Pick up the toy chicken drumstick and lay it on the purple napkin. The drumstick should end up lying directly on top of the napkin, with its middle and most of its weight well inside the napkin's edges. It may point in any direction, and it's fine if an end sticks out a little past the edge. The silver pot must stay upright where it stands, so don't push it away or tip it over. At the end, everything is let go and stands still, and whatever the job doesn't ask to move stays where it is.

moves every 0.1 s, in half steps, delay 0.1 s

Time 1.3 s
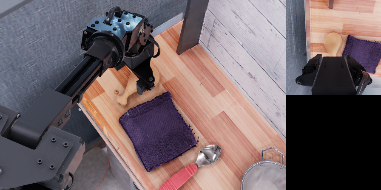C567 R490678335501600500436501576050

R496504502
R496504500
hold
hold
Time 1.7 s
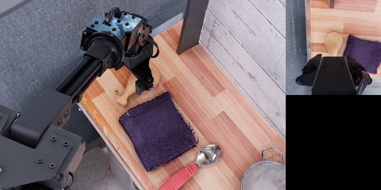C567 R489678335500600500435500576050

hold
R504508498
R505518493
R508530489
R509536491
R505536493
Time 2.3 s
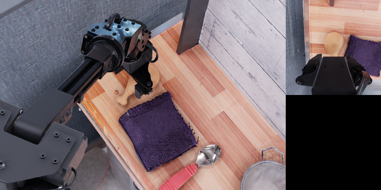C567 R489682335500600501435500576050

R506532495
R509516500
R510506506
R510500506500502500460
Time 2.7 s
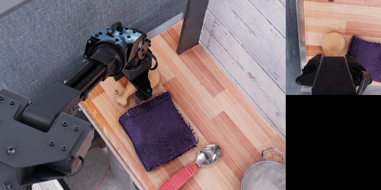C567 R489688334500600500435500576050

R507498501500502500460
R507494501502500499464
R507496501502500499471
R509496500502502499472
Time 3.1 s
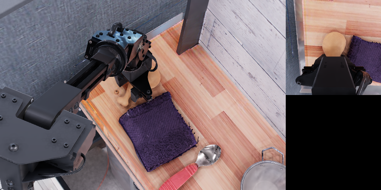C567 R489689334499600499435501576029

R507496501502500499472
R507496501
R504496500
R504496503
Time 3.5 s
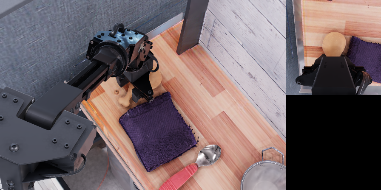C567 R490689334500600499435501576029

hold
hold
hold
hold
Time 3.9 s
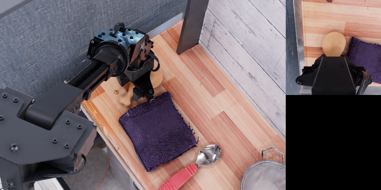C567 R490688334500600499435500576029

R505468491
R508436485
R522434440
R535446403
R536490396
